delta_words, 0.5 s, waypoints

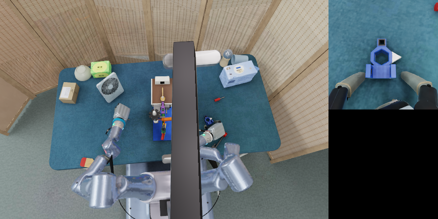R 280 1235 399, -23 80 56, 92 1 38, 53, tips 4 63 133, 5 136 141, -7 87 84, -25 86 81, -44 91 80. L -262 1211 440, -26 96 8, 31 1 95, 18, tips -1 72 135, 1 115 142, 11 83 87, 29 84 82, 48 90 80. Camera 1253, 0 93 37, 100 1 0

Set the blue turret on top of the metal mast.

R left 4 down 4 away 1 tipaway 0 close 53t500508499i500492499r500500500 L right 0 tipaway 0 open 6t500500500i500499500m500500500
